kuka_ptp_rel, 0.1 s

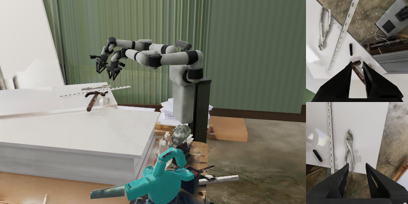R joints -68 70 -40 -77 50 70 -37, 483 -484 340, 43 4 -90, 11 -99 1, 44. L joints -90 -8 -62 -76 -5 24 -80, 427 -254 339, 16 -16 -97, -62 76 -22, 28. Camera 826 1701 880, -32 -88 -34, -94 34 0

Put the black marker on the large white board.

END
